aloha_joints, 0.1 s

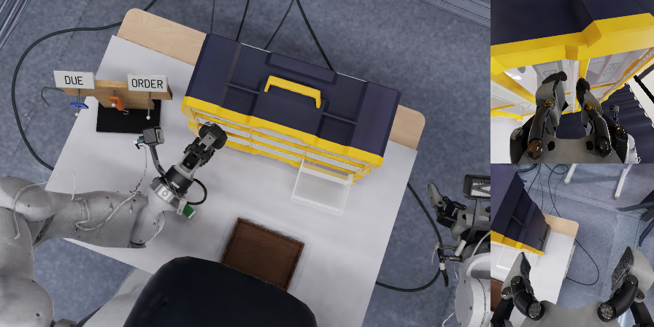R joints -96 -46 102 -118 -42 -4 49, 459 -337 321, 80 23 -56, 28 -96 0, 120. L joints 52 -61 12 -67 -17 -54 69, 418 139 189, 93 -30 19, -20 -1 98, 13. Camera 204 -8 1376, 14 5 -99, 36 -93 0
[0.912, -1.065, 0.217, -1.166, -0.299, -0.951, 1.209, 0.11, -1.679, -0.796, 1.788, -2.067, -0.740, -0.073, 0.847, 1.00]

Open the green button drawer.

[0.933, -1.059, 0.174, -1.168, -0.296, -0.942, 1.180, 0.00, -1.679, -0.796, 1.788, -2.067, -0.740, -0.073, 0.847, 1.00]
